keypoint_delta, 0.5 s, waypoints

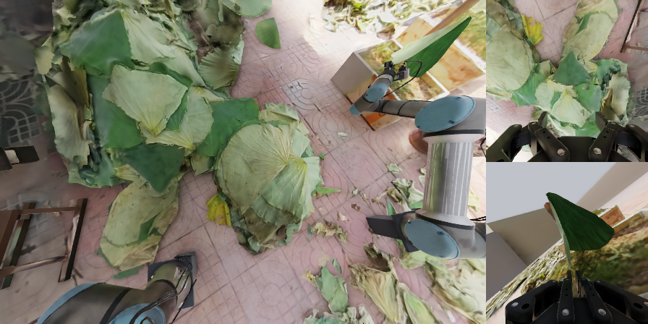R 933 550 766, 66 10 74, 55 61 -57, 11. L -336 211 63, -7 87 49, -99 -1 -13, 88. Camera 826, 8 96 28, 100 -8 0

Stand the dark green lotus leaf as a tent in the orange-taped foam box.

R475482475503501498498496503
